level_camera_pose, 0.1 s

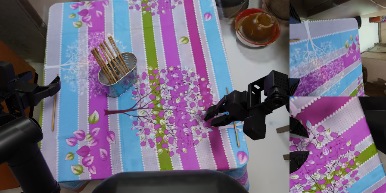R 229 700 141, -48 86 -18, -81 -36 46, 25. L -337 652 288, 18 60 78, 98 -4 -20, 94. Camera 769, 0 95 31, 100 0 0
R557675285452586482419464546025 L416663322518560578598496480094

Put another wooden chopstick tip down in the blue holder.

R570681275472594480406478525025
